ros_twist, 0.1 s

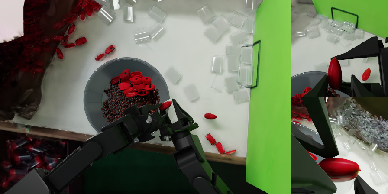R 599 -89 192, 90 33 -28, 42 -82 40, 38. L 584 -66 225, 41 -75 -52, -89 -44 -7, 29. Camera 563 -22 1298, 6 0 -100, -2 -100 0

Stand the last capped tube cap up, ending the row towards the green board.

right_twist: {linear: {x: -0.016, y: -0.022, z: -0.005}, angular: {x: 0.02, y: 0.00, z: -0.03}}
right_gripper: {position: 0.033}
left_twist: {linear: {x: -0.041, y: 0.066, z: 0.035}, angular: {x: 0.00, y: 0.00, z: 0.00}}
left_gripper: {position: 0.030}
